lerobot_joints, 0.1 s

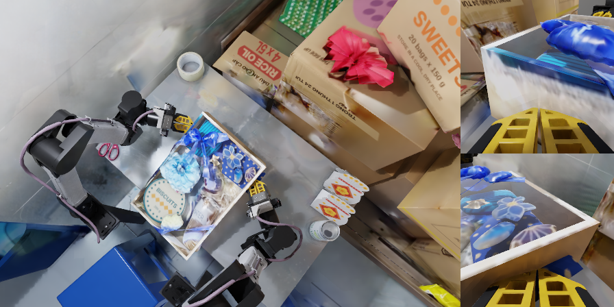R joints -11 110 38 65 -69 -21, 401 -154 139, 54 84 -3, 82 -51 25, 0. L joints 6 113 45 63 68 21, 417 115 139, 46 -89 -4, -86 -43 -27, 0. Camera 240 -185 1011, 20 16 -97, 63 -78 0
{"right_j1.pos": -11.5, "right_j2.pos": 109.6, "right_j3.pos": 38.1, "right_j4.pos": 65.3, "right_j5.pos": -68.9, "right_j6.pos": -20.6, "right_grip.pos": 0, "left_j1.pos": 5.6, "left_j2.pos": 112.9, "left_j3.pos": 44.5, "left_j4.pos": 63.2, "left_j5.pos": 68.0, "left_j6.pos": 20.5, "left_grip.pos": 0}

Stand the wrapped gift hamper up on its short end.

{"right_j1.pos": -8.8, "right_j2.pos": 104.0, "right_j3.pos": 37.5, "right_j4.pos": 65.5, "right_j5.pos": -74.8, "right_j6.pos": -21.2, "right_grip.pos": 0, "left_j1.pos": 2.8, "left_j2.pos": 109.0, "left_j3.pos": 43.2, "left_j4.pos": 66.3, "left_j5.pos": 74.2, "left_j6.pos": 18.8, "left_grip.pos": 0}
